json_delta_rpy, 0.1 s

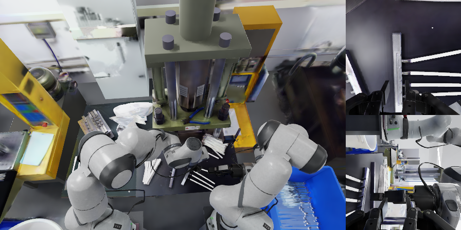R 239 -233 186, 7 100 0, 0 0 100, 36. L 284 -124 116, 0 0 -100, -54 -84 0, 30. Camera -101 -28 1327, 53 -1 -85, -6 -100 -2

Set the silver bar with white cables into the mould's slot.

{"left": {"position": {"x": 0.1, "y": 0.3, "z": -0.3}, "grip": 0.35}}
